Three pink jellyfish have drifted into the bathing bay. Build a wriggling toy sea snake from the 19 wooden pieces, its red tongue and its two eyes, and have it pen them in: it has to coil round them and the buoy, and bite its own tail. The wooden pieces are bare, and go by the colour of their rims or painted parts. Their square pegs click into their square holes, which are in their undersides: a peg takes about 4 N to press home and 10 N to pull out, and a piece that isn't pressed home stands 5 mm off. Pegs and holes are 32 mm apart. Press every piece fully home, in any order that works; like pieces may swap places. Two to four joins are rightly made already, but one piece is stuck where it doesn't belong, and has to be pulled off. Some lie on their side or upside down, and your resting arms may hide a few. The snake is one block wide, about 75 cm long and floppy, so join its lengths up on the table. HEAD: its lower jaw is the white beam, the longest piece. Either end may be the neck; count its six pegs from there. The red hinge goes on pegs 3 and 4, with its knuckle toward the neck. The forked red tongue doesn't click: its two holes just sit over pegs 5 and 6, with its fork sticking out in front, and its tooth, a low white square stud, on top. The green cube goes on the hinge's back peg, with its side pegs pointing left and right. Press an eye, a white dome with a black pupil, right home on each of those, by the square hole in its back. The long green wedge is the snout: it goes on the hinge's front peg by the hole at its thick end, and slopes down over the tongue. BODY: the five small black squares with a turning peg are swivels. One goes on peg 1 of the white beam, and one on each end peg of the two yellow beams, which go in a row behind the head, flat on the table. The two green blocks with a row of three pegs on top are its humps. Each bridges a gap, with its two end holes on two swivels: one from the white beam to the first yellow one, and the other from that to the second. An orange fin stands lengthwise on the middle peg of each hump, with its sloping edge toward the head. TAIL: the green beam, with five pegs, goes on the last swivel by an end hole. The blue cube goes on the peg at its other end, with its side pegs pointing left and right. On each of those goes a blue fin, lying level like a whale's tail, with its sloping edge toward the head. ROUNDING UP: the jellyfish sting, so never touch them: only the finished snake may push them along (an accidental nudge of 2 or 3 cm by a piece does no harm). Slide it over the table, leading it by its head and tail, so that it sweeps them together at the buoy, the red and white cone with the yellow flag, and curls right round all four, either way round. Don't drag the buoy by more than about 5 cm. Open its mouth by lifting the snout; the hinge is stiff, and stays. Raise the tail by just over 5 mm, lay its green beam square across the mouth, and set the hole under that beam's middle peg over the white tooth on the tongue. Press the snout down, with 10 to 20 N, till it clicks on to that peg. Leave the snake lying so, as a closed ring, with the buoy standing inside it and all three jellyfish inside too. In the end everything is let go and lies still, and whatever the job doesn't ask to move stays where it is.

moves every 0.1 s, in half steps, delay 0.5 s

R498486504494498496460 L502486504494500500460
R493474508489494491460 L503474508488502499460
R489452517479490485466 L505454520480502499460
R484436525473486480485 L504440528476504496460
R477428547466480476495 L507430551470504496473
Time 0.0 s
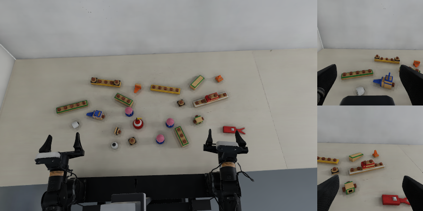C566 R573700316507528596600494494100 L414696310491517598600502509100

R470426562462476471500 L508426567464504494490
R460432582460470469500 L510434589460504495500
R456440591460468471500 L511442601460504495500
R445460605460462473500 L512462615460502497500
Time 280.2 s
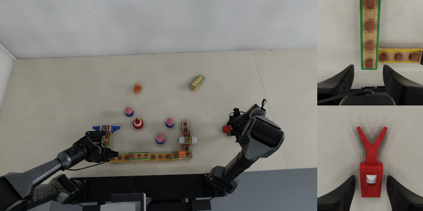C566 R597748332485599501493500400043 L445732293501600501600499501046

L504490502
L504490502
L504492500
L502496500
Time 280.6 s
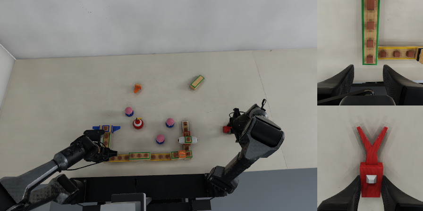C566 R597748332485599501493500400031 L445729293501600501600499501046

hold
hold
hold
R498480500 L500480500500500500506
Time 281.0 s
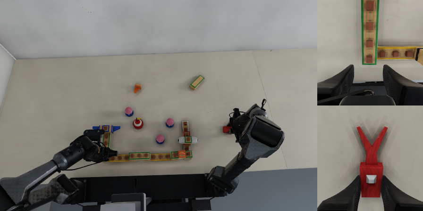C566 R597748332485599501493500400031 L445728293502600501600498501046

R496460502500498500490 L500462500500500500506
R479450511500480502490 L498462528508496505500
R461448519500464504490 L496472556515494509500
R442460526500446504490 L495484598529490512500
R432470528500434504490 L493492630537490518500
R426476525502426506490 L500496648543490517500
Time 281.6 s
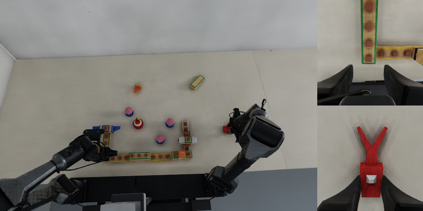C566 R597747332485599501493500400031 L445726293502600502600498501050

R422478523502426506490 L508494657545492513500
R421482517499426508490 L516494655545496509500
R419484513499426508490 L522494654546500507500
R417484507497426508490 L532498652544506505500
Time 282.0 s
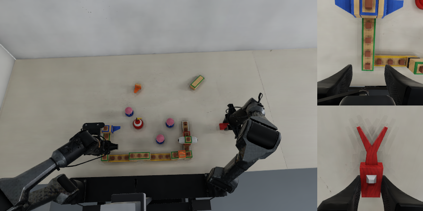C566 R589742335482598498513500401031 L446720302498599511600502503051

R418484505497426510490 L540502649542508503500
R416482498497426510490 L550508646538514499500
R418482495497426510490 L559512640536516496500
R418482491497428510490 L567524633532522494500
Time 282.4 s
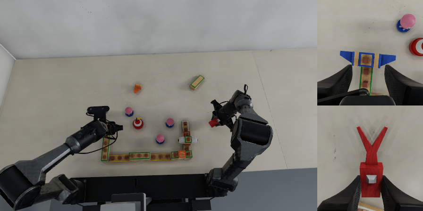C566 R576739339480598491552503415031 L448719326490594533599508508051

R421482489497430510490 L576532625529526492500
R431486485497438510490 L579548609521530489500
R439488486497444510490 L582558596515532489500
R453496487497456508490 L569562577509528491500
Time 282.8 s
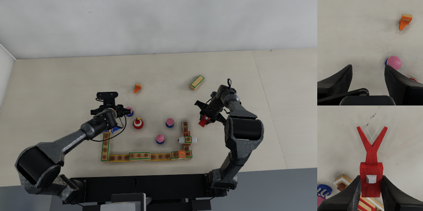C566 R562738340481597482583506444031 L455720350491584554600508505051

R461502489498464506490 L558564562505524492500
R474514492498476504490 L535558550500514496500
R484524497498486504490 L517552545498506498500
R494518502500494502490 L505544538
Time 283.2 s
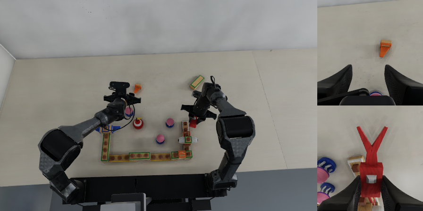C566 R548736338484595475597511479031 L467725370502575567600503493051

R496508506 L502540534
L501528520
L499518510
L498512504
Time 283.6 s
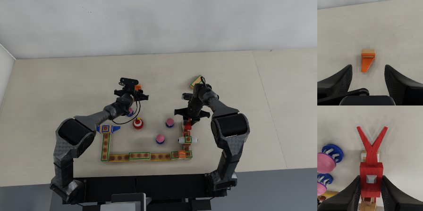C566 R542738336486594470599514498031 L477735381513572568598500481051

L498510502
L498510502
L498508502
L498504502
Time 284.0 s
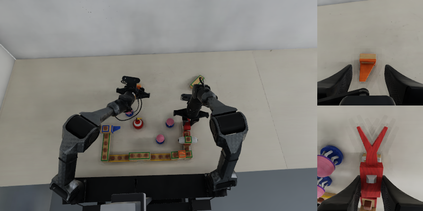C566 R542740337486594470599515499031 L478739385513573567598499482051

hold
hold
hold
hold
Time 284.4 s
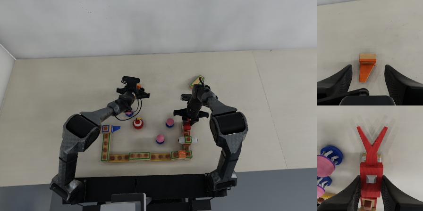C566 R542740337486594470599515499031 L477740385514573567598499481051

R502502500
R504504498498500502490
R504506498
R502506498
R498506498
R494504496
R494504496
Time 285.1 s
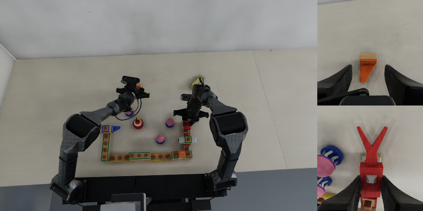C566 R542740336486594470599515500031 L477741386514573567598499481051

R494502494
R497502492
R499504490
R501504490
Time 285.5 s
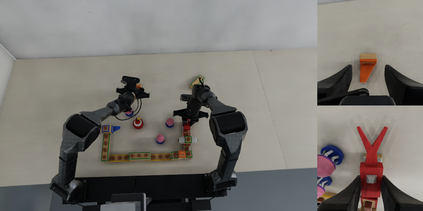C566 R541741336485594469599516500031 L477741386514573567598499481051

R501504492
R501506490
R501508490
R501508490
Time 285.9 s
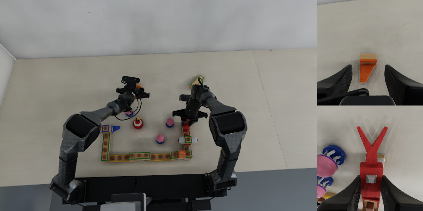C566 R540741336485594469599516501031 L477741386514573567598499481051

R501510490
R501510488
R501508488
R501508488
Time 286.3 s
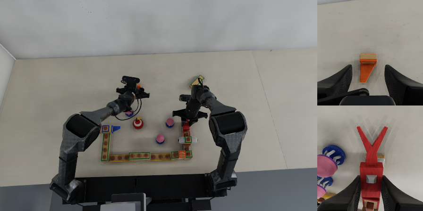C566 R541741336485594470599516500031 L477741386514573567598499481051

R499508488
R501508488
R501508488
R499508490
R499508490
R505502492
R508498497
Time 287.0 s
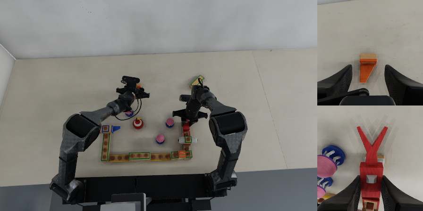C566 R541741336485594470599516500031 L477741386514573567598499481051

R512494501
R512490503
R510492503
R510492503
R508494503
R508494503
R508494503
R508494501
R506496500
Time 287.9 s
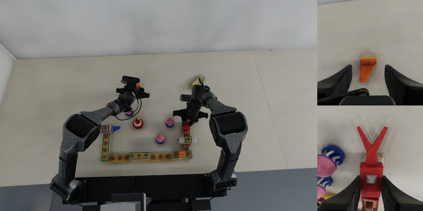C566 R541740336485594470599516499031 L477741386514573567598499481051

hold
hold
hold
hold
hold
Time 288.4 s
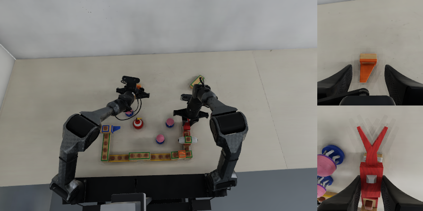C566 R541740336485594469599516499031 L477741386514573567598499481051

hold
R500504500
R500508500
R500510500
R500510500
R494508500
R490508497
R488506497
R488506495
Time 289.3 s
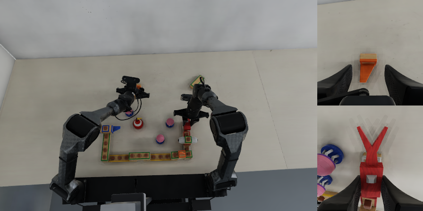C566 R542740336485594469599516500031 L477741386514573567598499481051

R490506493
R493506491
R492506493
R492506493
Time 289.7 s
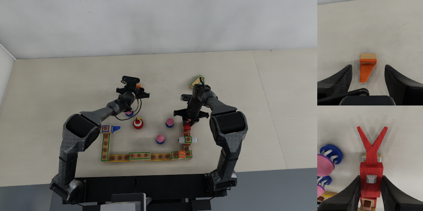C566 R542740336485594468599516500031 L477741386514573567598499481051

R492506495
R494508496
R494508496
R494508496
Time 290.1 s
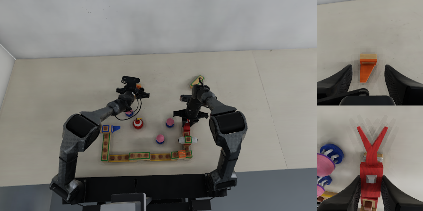C566 R541741335486594468599515501031 L477741386514573567598499481051

R494506496
R492506495
R492506495
R494504496
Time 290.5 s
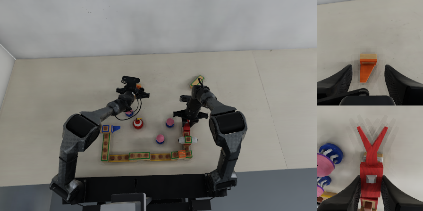C566 R541741335486594468599515501031 L477741386514573567598499481051

R494504496
R496502496
R496500496
R498500498
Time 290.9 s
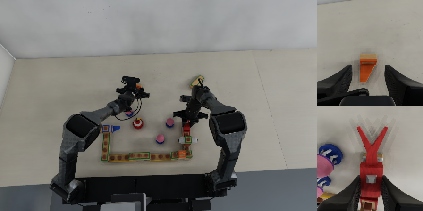C566 R541742335486594469599515501031 L477741386514573567598499481051

R498498498
hold
hold
R500500500502498496490
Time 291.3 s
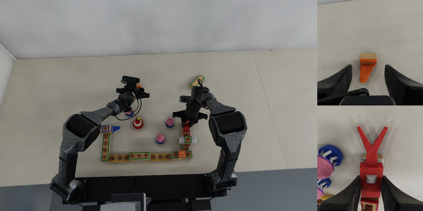C566 R541742335485594469599515500031 L477741386514573567598499481051

R500502500507498492490
R502504502511500489490
R506506504515500487490
R508506507517500485490
R507506509517498483490
R507504509519500483490
R507504511519500483490
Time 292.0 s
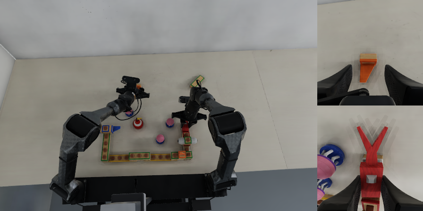C566 R540742335487595470599514500031 L477741386514573567598499481051

R507500511515500489490
R507500511508500495490
R507498511506500496490
R505498510
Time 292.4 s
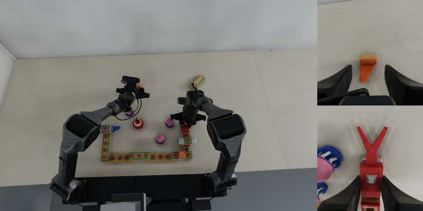C566 R540743334494597478600506501031 L477741386514573567598499481051

R505498510
R505498508
R504498506
R502498506
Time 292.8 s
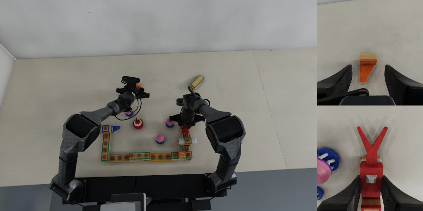C566 R540743334499598483600501501031 L477741386514573567598499481051

R500500504
R498500504
R498500504
R500500504
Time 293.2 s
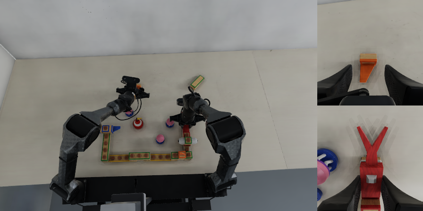C566 R541743334501599483600499501031 L477741386514573567598499481051

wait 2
R498504502 L501512512
R498508502 L503522522
R500508500 L504530530
R500506498 L506530530
R500506496 L505524522
R500506496 L505516514
R500506496496500500516 L503508508
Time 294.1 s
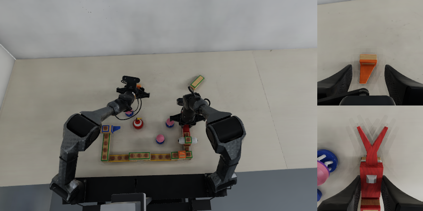C566 R541743335501599485600499501031 L477741387514573567598499481051

R502506496496500500516 L502502504
R500504496498500500513
R500504496
R500502496
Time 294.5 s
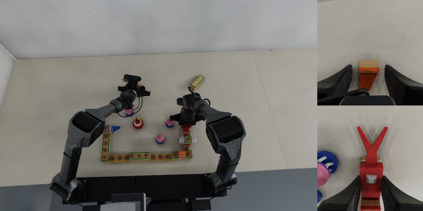C566 R541744335501599485600500501031 L478746391513573567598500480051

R500502496
hold
hold
R500484498
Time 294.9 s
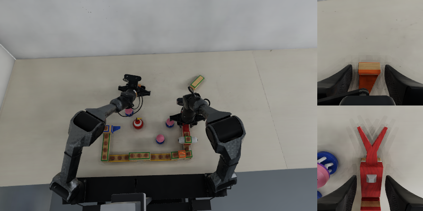C566 R541744336501599486600500501045 L478747392513573567598500481051

R500468500
R500450498 L500500500500500500460
R498438500 L500500500500500500460
R500436502 L500500500500500500464
R500440502 L500500500500500500470
R502448500 L500500500500500500470
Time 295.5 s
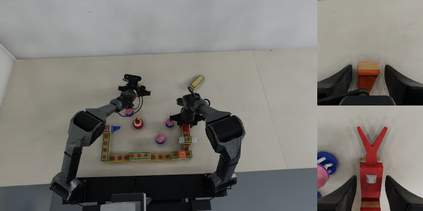C566 R541744335501599485600499501045 L478747392514573567598499480051

R504454500 L502500500500500500470
R504468500
R504478502
R504484502
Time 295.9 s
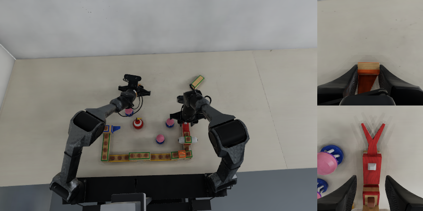C566 R540736335500599485600500502045 L478747392514573567598499480031

R504486502
R504486504
R504488504
R502490502
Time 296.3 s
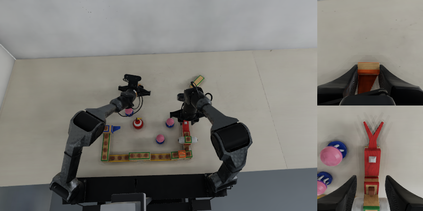C566 R540731335500599484600500502045 L478747392514573567598499481031

R502494502
hold
hold
hold
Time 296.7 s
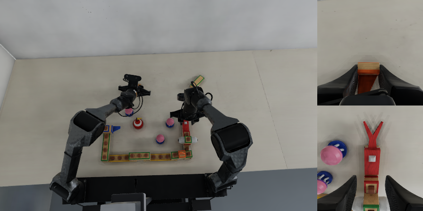C566 R540730335500599484600500502045 L478747392514573567598499481031

hold
L498490500
L498478502
L486464503500494500490
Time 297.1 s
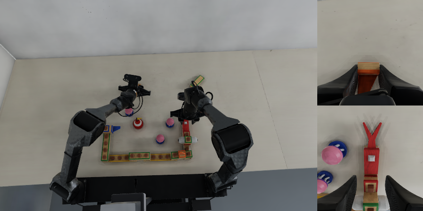C566 R541729335501599485600500502045 L478747392514573567598499480031

L476448504498488498490
L433444506492468493490
L396452503487450491490
L372468490479438489490
L369480477473434486490
L382490460467436482490
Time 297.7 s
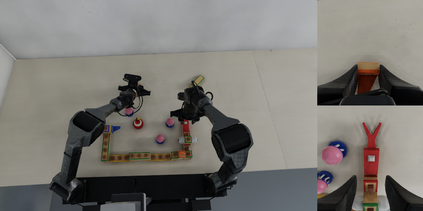C566 R541729335501599485600500501045 L478746392513574566598499481031

L395494449465438480490
L412496440464440476490
L422496437464442474490
L438494432464444472490
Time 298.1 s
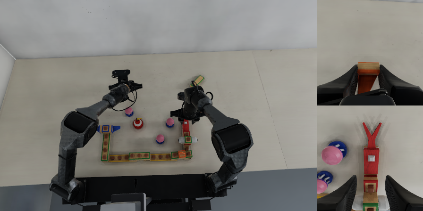C566 R541729335501599485600500501045 L463740391500579561599494508031

L451494429462444469490
L469496428462446465490
L481496429462448461490
L494494433465450458490
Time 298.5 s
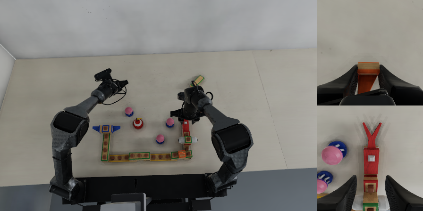C566 R541729335501599485600500501045 L445740383490591541589489545031

L504492436467452456490
L518494441467454452490
L526496446467456450490
L533496456470458446490
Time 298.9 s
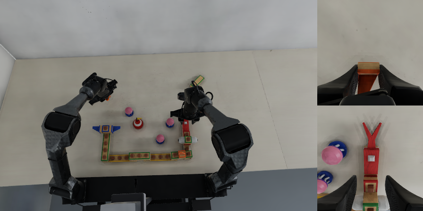C566 R541729335501599485600500501045 L438741371497598519567488573031

L538498464472460442490
L540500477476462440490
L539504487478462440490
L532508498483466447490
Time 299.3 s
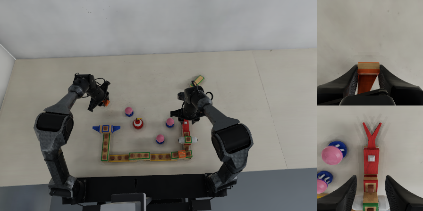C566 R541729335501599485600500501045 L439740362519598503541489591031

L526510506487468453490
L516526505490476465490
L510540503494482474490
L504548496495490486490
